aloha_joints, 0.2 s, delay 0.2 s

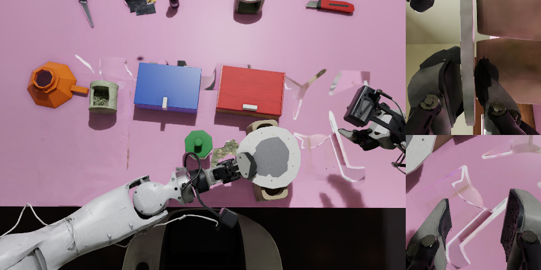R joints -80 -23 85 -105 -22 -45 57, 395 -304 184, 29 54 -79, 88 -48 0, 45. L joints 63 -67 -16 -78 153 30 8, 309 -108 96, 34 -94 0, 0 -1 -100, 7. Camera 229 3 925, 17 0 -98, 2 -100 0
[1.105, -1.165, -0.276, -1.353, 2.675, 0.516, 0.147, 0.06, -1.395, -0.408, 1.476, -1.834, -0.387, -0.787, 0.998, 0.37]

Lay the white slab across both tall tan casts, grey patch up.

[1.105, -1.165, -0.276, -1.353, 2.675, 0.517, 0.146, 0.23, -1.395, -0.408, 1.476, -1.834, -0.387, -0.787, 0.998, 0.37]
